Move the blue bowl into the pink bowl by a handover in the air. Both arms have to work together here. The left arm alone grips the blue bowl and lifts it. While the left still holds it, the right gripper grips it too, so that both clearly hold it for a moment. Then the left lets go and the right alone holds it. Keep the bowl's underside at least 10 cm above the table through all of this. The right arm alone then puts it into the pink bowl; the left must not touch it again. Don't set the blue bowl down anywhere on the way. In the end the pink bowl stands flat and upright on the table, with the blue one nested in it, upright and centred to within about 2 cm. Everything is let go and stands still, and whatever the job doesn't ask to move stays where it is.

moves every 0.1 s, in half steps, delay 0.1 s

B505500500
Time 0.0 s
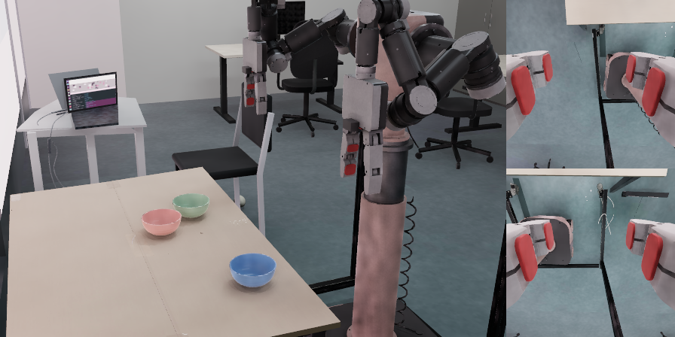C521 R503637789502600501466499594105e516584816 L567634587501600498471502596105e594581575 E500550

R503502497 L493496508 B510500500
R503502497 L491496508 B515500500
R503502497 L494498504 B518500500
R503504497 L496498505 B519500500
L496498505 B519500500
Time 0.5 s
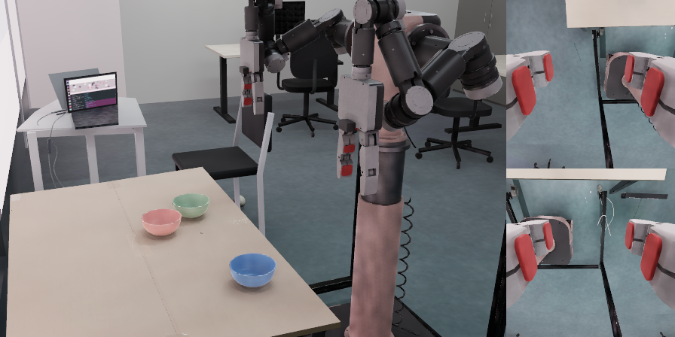C521 R499637788502600502466499594106e513584815 L564634586502600498471503596105e592581574 E500550

L497498503 B519500500
B519500500
B519500500
B519500500
B519500500
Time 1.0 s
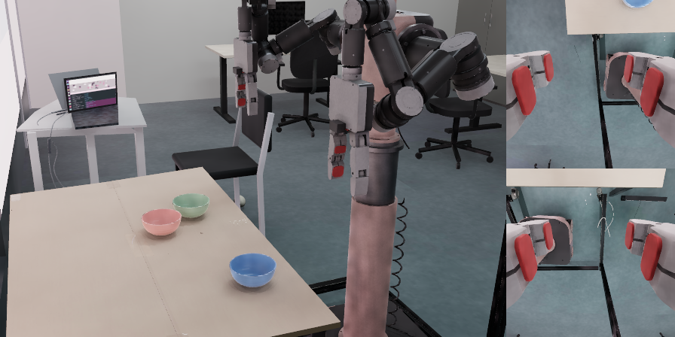C521 R494637786502600502466499594106e507584813 L558634584502600498471502596105e586581572 E500550

B519500500
B519500500
B519500500
B520500500
B520500500
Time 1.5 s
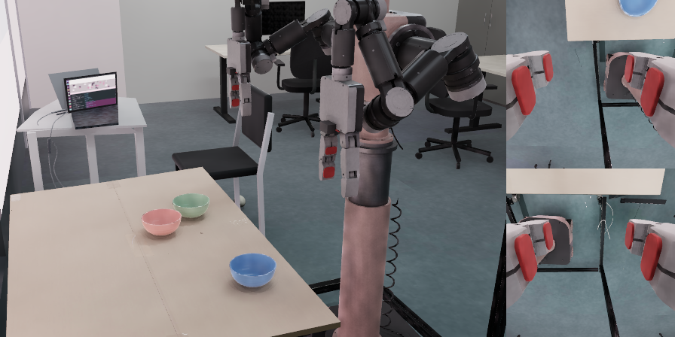C521 R488637784502600502466499594106e501584811 L552634582502600498471502596105e580581570 E500550

B520500500
B519500500
B519500500
B519500500
B519500500
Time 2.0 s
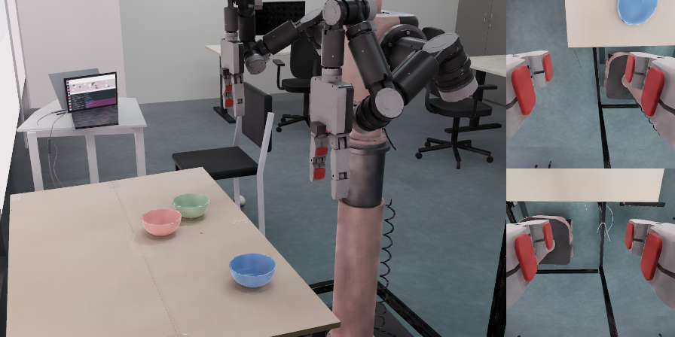C521 R481637782502600502466499594106e495584809 L546634580502600498471502596105e573581568 E500550

B519500500
B519500500
B519500500
B519500500
B519500500
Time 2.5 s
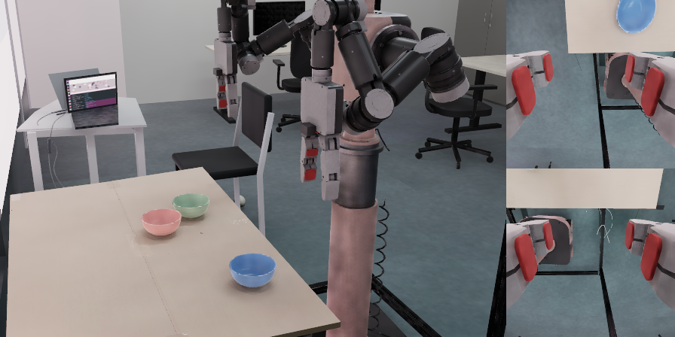C521 R475637780502600502466499594106e489584807 L540634578502600498471502596104e567581566 E500550

B519500500
B519500500
B520500500
B520500500
B520500500
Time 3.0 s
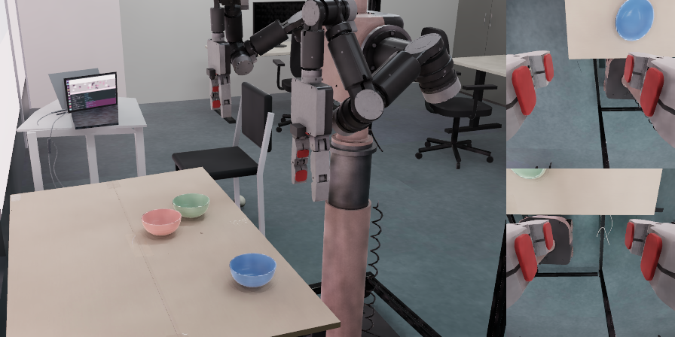C521 R469637778502600502466499594106e483584805 L534634576502600498471502596105e561581564 E500550

B519500500
B519500500
B519500500
B519500500
B519500500
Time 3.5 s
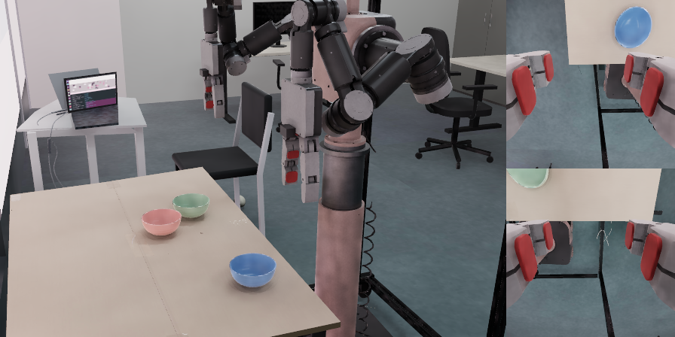C521 R463637776502600502466499594106e477584803 L527634574502600498471502596105e555581562 E500550

B519500500
B519500500
B519500500
B519500500
B519500500
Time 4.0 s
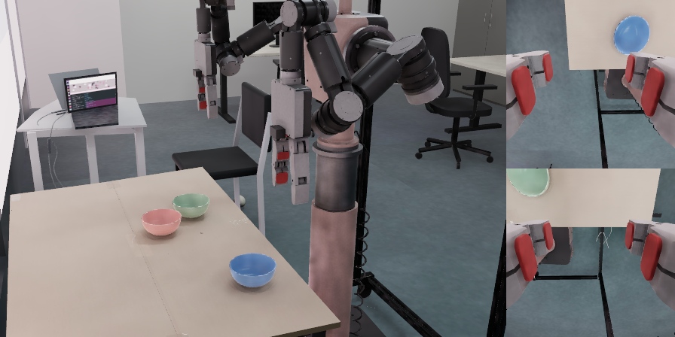C521 R457637774502600502466499594106e471584801 L521634572502600498471502596105e549581560 E500550

B519500500
B520500500
B520500500
B520500500
B519500500
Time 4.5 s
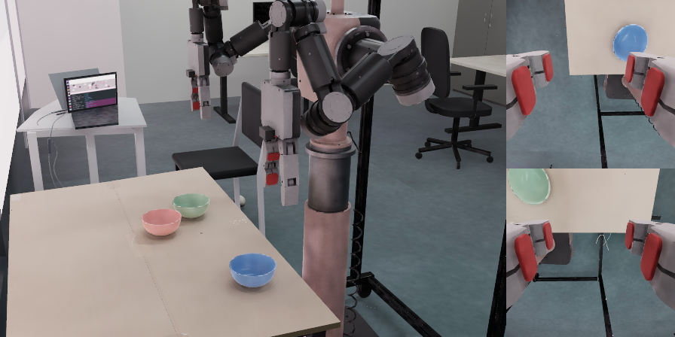C521 R451637772502600502466499594106e465584799 L515634570502600498471502596105e543581558 E500550

B519500500
B519500500
B519500500
B519500500
B519500500
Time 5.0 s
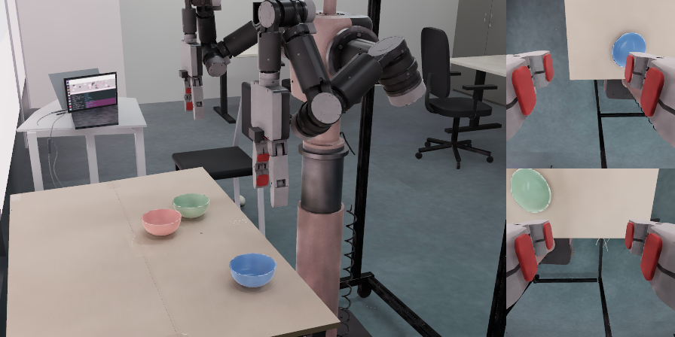C521 R445637770502600502466499594106e459584797 L509634568502600498471502596105e537581556 E500550

B519500500
B519500500
B519500500
B519500500
B519500500
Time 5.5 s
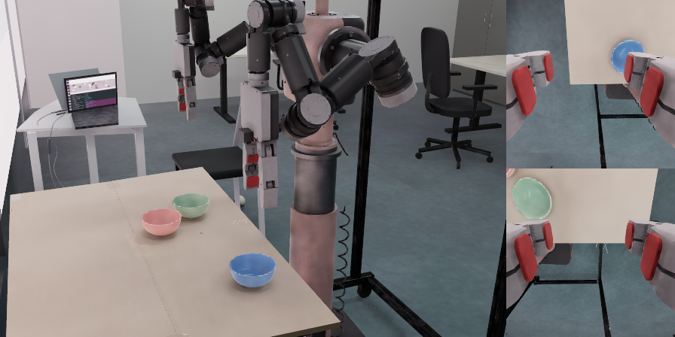C521 R439637768502600502466499594106e453584795 L503634566502600498471502596105e531581554 E500550

B520500500
B520500500
B520500500
B519500500
B514500500
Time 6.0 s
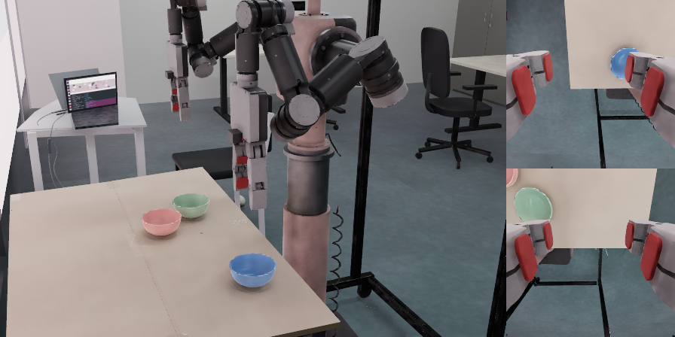C521 R433637766502600502466499594106e447584793 L497634564502600498471502596105e525581552 E500550

B509500500
hold
hold
hold
hold
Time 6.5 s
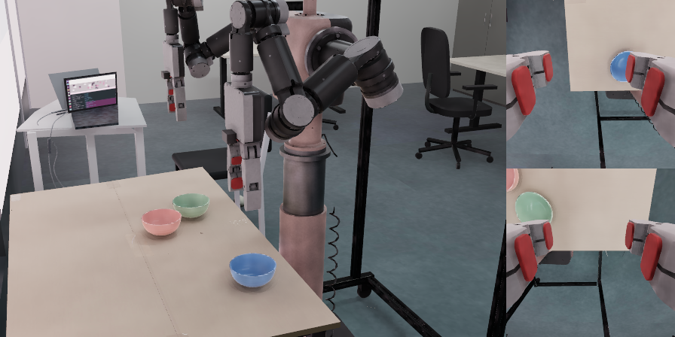C521 R430637765502600502466499594106e444584792 L494634564502600498471502596105e522581551 E500550

hold
hold
hold
hold
hold
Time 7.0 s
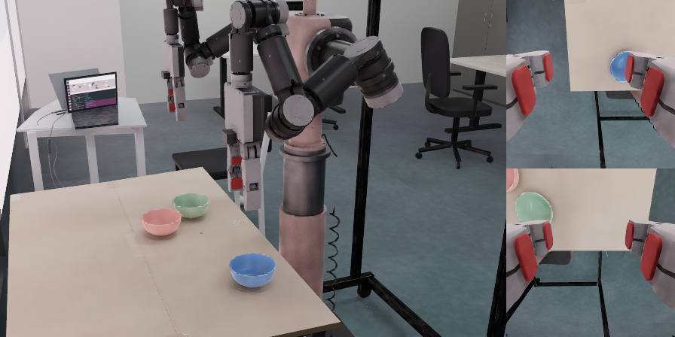C521 R430637765502600502466499594106e444584792 L494634563502600498471502596104e522581551 E500550

hold
hold
hold
hold
hold
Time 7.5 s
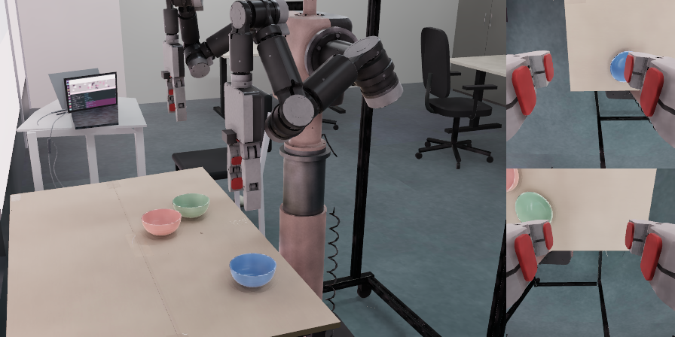C521 R430637765502600502466499594106e444584792 L494634563502600498471502596105e522581551 E500550

hold
hold
hold
hold
hold
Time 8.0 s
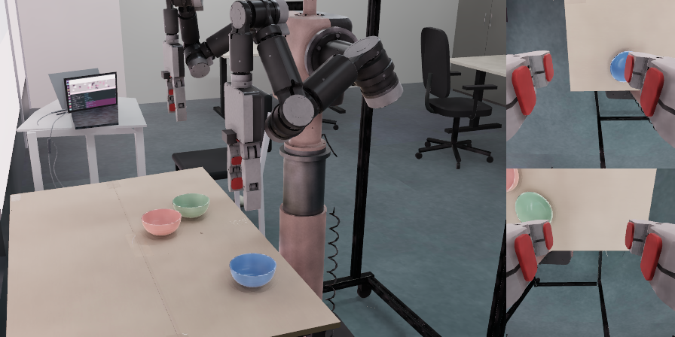C521 R430637765502600502466499594106e444584792 L494634563502600498471502596105e522581551 E500550

hold
hold
hold
hold
hold
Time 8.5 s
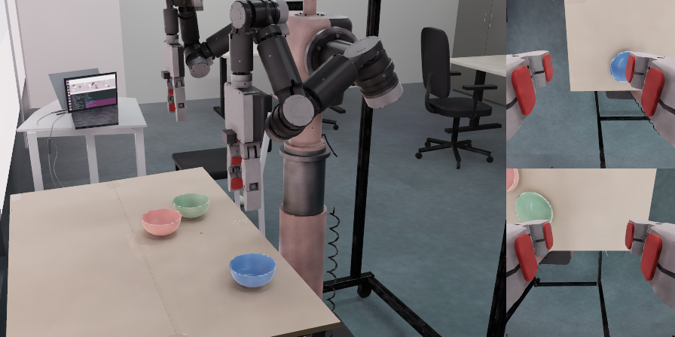C521 R430637765502600502466499594106e444584792 L494634563502600498471502596105e522581551 E500550

hold
hold
hold
hold
hold
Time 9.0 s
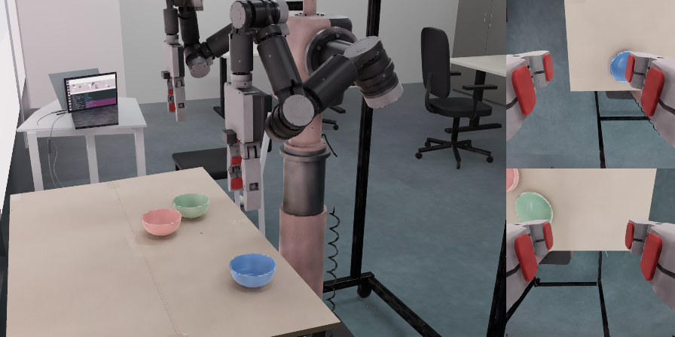C521 R430637765502600502466499594106e444584792 L494634563502600498471502596105e522581551 E500550

hold
hold
hold
hold
hold
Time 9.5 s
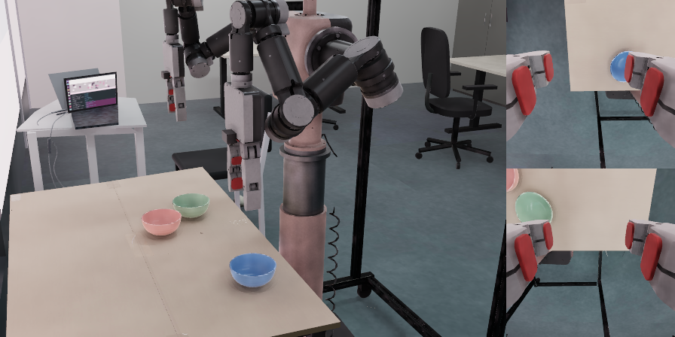C521 R430637765502600502466499594106e444584792 L494634563502600498471502596105e522581551 E500550

hold
hold
hold
hold
hold
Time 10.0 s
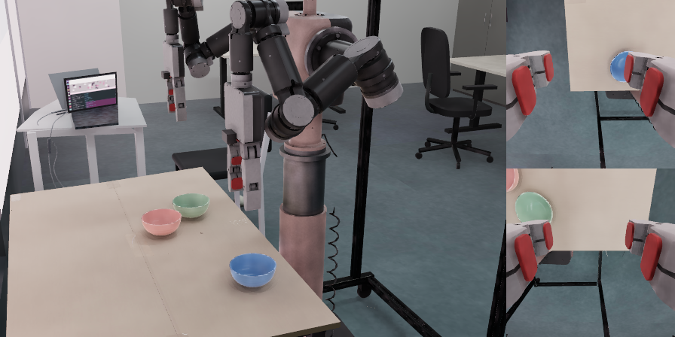C521 R430637765502600502466499594106e444584792 L494634563502600498471502596105e522581551 E500550

hold
hold
hold
L502510501502500501500
L503518503504502501500
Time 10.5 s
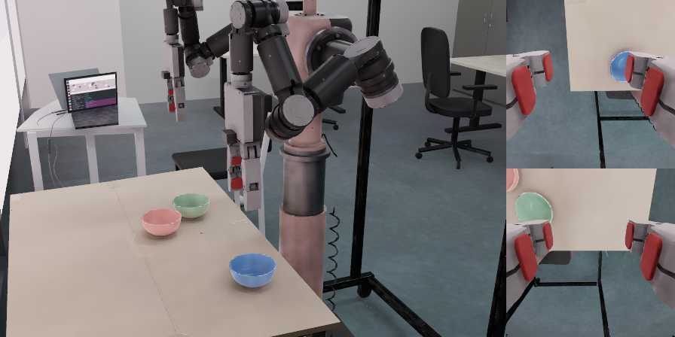C521 R430637765502600502466499594106e444584792 L494635564501600498471502596105e523583550 E500550

L513554513514506502500e552536462
L520586521522508505505e581564453
L530606518524508504500
L529614522526508504500
L529618528526508504500
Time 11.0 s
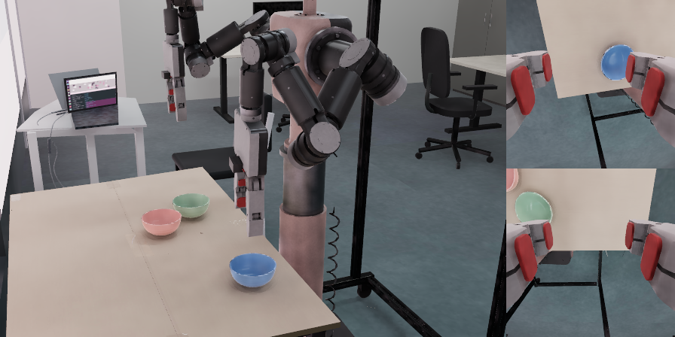C521 R430637766502600502466499594106e444584793 L497654569497599516479484596106e538597545 E500550

L528620530528508505500
L523612533528508505500
L521610534527508502500
L512584529520506502500
L511564525515504501500
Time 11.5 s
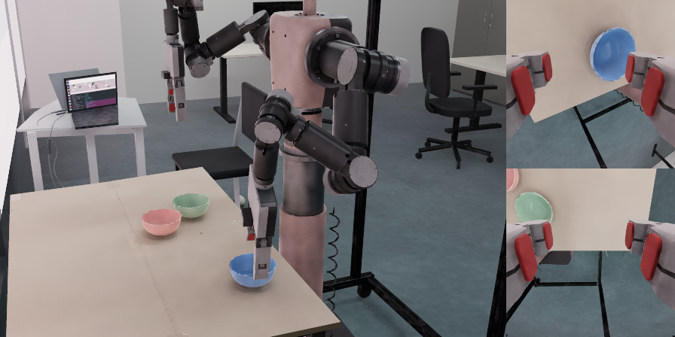C521 R430637765502600502466499594106e444584792 L503683578495592540489460591106e558615550 E500550

L505536516508502501500
L499514508
L501506503
hold
hold
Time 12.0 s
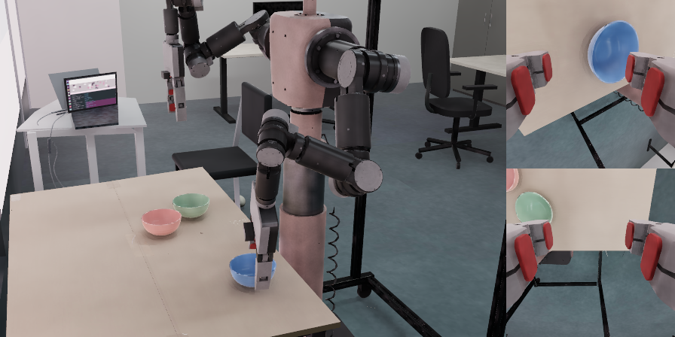C521 R430637765502600502466499594106e444584792 L503690581495589545490455589106e562619553 E500550

hold
L499504502502500501474
L498508506502500501474
L498522514
L495536522
L498546527500502500485
L499550529500502500487
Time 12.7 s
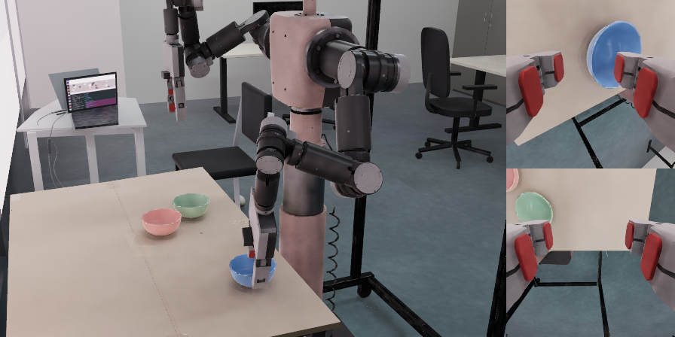C521 R430637765502600502466499594106e444584792 L502696584494589545491454588064e562621555 E500550

L500548527
L500546527503500499489
L500538521503500499485
L499528516
L499516510500500500508
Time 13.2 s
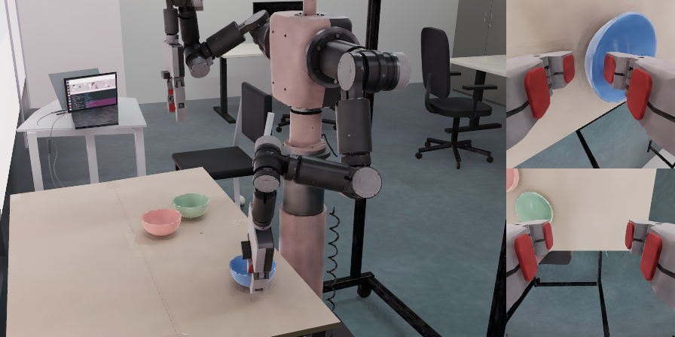C521 R430637765502600502466499594106e444584792 L501708590495589546491453588048e563625560 E500550

L501508504
L502502501500500500472
L500500500500500500465
L499502502500500500494
L500502500500500500510
